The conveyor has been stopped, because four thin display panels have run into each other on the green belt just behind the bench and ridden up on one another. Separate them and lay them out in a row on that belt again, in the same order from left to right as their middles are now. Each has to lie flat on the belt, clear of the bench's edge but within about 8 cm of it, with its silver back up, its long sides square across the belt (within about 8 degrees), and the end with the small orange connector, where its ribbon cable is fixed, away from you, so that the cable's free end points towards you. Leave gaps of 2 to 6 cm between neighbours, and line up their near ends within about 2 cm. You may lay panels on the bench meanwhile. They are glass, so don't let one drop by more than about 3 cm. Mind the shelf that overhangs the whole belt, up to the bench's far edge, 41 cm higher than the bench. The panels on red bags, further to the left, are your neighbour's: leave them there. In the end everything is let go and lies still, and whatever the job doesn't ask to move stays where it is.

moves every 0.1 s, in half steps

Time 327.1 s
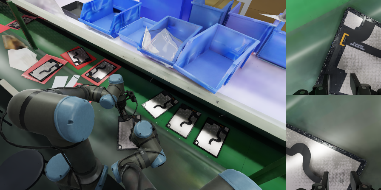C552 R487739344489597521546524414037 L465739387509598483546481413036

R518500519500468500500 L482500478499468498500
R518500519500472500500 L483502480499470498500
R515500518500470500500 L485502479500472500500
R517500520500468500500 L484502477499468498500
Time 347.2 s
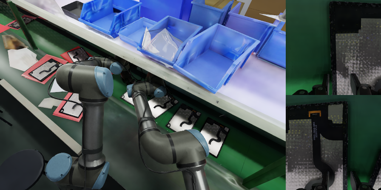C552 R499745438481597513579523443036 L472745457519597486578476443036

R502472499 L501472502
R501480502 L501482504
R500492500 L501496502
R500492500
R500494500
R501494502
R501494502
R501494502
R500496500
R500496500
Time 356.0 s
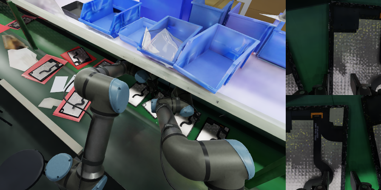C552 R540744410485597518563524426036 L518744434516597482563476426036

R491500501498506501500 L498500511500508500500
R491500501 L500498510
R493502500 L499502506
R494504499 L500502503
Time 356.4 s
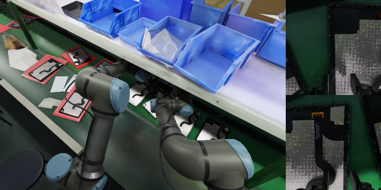C552 R539744410485597518561524425036 L518744435515597481561476424036

R496504498 L500504503
R497504500 L500504503
R499506498 L500504503
R499508498 L500504503
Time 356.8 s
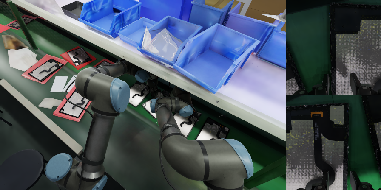C552 R539745410485597518561524425036 L518745435515597482561476424036

R497504500 L498504501
R498506497 L498502501
R498506497 L500504503
R498508497 L500504503
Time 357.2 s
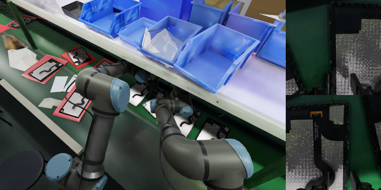C552 R539745410485597518561524425036 L518745435515597481561476424036

R497506500 L500504503
R497506500 L500502503
R497506500
R497504500 L500502503
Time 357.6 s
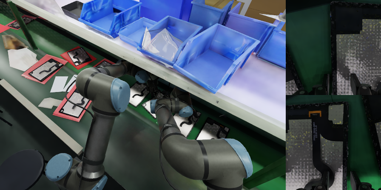C552 R539746410485597518561523425036 L518746435515597482561476424036

L498502501
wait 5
L500498503
L500496503
L498494501
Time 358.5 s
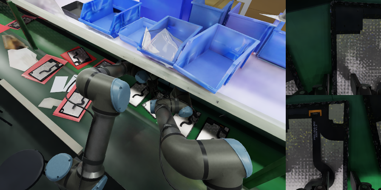C552 R538747410485597518561523425036 L518746435515597481561476424036

L500494503
L500494503
L500494503
L500496503
R500502500 L500498503
hold
L500500503
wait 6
R500500500500502500486 L498500501500500500484
R500500500500502500486 L500500500500500500484
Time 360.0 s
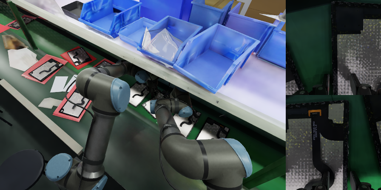C552 R538747410485597518561523424029 L517746435515597482561476424029

R500500500502502499487 L500500500500500500485
hold
L503500498
hold
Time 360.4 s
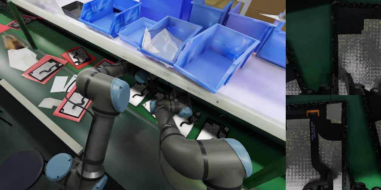C552 R538747410485597518561524424023 L517746436515597482561476424021

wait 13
R498496501 L504498495
R498494504 L505498494
R498476504 L505480494
R498460504 L505462494
R496464505 L505464497
R496478505 L506480498
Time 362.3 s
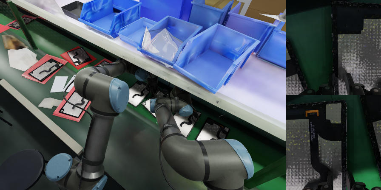C552 R538744410485597518561523424023 L517742435515597482561476424021

R496490505 L505494497
R496490505 L505496497
R496490505 L505496497
R496490505 L505496497
R496490505 L505496497
R496490505 L505496497
R498490504501490502500 L501496487500492500500
R498490504501482502500 L496496481500486500500
R498490504501478502500 L493496476500480500500
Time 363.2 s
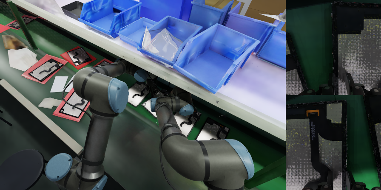C552 R539743409484597516565523428023 L516742434515597483565477428021

R497492502503482500500 L494498477499482498500
R497492502503488500500 L500498483499488498500
R495494503501488502500 L500496483499490498500
R496492505501488502500 L501496484500490500500
